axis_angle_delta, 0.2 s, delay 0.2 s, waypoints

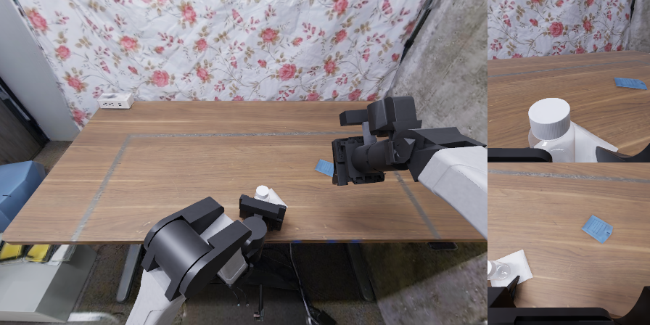R 357 -220 190, 62 5 -78, 10 -100 1, 49. L 405 -40 17, 95 -32 -6, -32 -95 -1, 74. Camera 11 43 627, 69 -3 -73, -3 -100 1

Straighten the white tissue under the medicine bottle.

right position: 0.0 0.0 0.1; gripper: 4.8
left position: 0.0 -0.1 0.0; rotation: 0.72 0.69 -0.01 0.7
